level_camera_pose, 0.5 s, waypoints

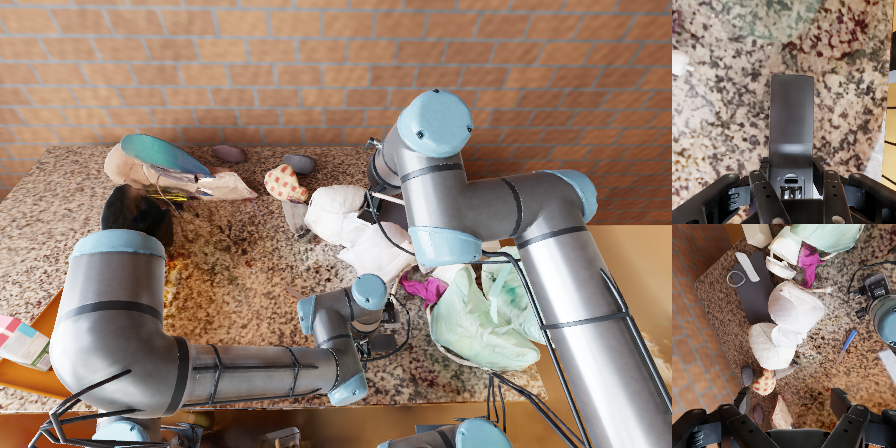R 78 472 483, -12 85 52, -36 45 -82, 87. L 83 943 352, 0 100 0, 8 0 -100, 49. Camera 998, 1 77 64, 100 -2 0
R519618371488585552464545418087 L521736338500600500508500400049

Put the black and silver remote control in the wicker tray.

L487734372500600500533500405009
